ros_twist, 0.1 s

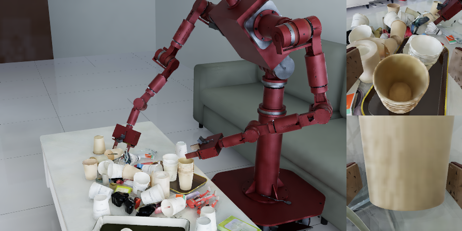R 552 -265 28, 47 23 -85, 56 -83 8, 72. L 322 162 186, 69 -60 -41, -63 -77 6, 73. Camera 964 1673 955, -33 -88 -34, -94 35 0

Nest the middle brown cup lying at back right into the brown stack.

right_twist: {linear: {x: 0.000, y: 0.000, z: 0.000}, angular: {x: 0.00, y: 0.00, z: 0.00}}
right_gripper: {position: 0.066}
left_twist: {linear: {x: 0.000, y: 0.000, z: 0.000}, angular: {x: 0.00, y: 0.00, z: 0.00}}
left_gripper: {position: 0.074}
